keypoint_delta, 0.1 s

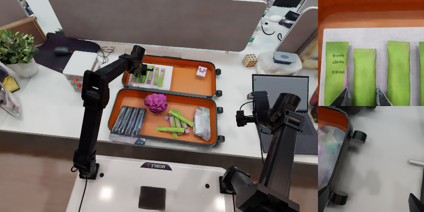R 387 655 354, -4 83 56, 100 0 7, 88. L -100 794 729, 6 83 56, 99 2 -14, 26. Camera 842, 2 85 52, 100 -2 0

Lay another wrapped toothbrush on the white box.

L501503502518497499490499504
